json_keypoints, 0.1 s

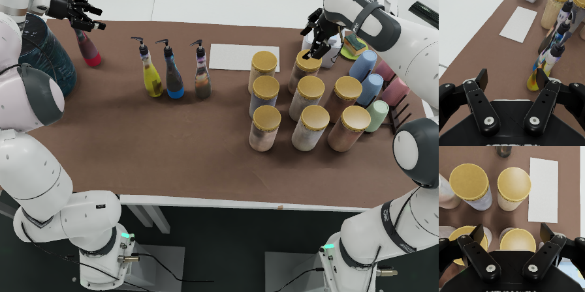R 581 -221 261, 11 42 -90, 99 4 13, 88. L 633 438 294, 26 -75 -61, -93 -37 6, 72. Camera -196 18 1077, 44 2 -90, 5 -100 0
{"right": {"points": [568.0, -271.0, 369.5, 527.3, -222.7, 254.2, 633.9, -218.8, 268.4]}, "left": {"points": [601.8, 528.7, 366.5, 590.1, 421.5, 296.7, 675.3, 455.2, 291.1]}}

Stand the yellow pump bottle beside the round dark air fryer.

{"right": {"points": [567.8, -271.1, 369.5, 527.2, -222.8, 254.1, 633.8, -218.9, 268.4]}, "left": {"points": [568.7, 510.4, 360.0, 558.4, 398.3, 298.0, 645.0, 429.0, 296.3]}}
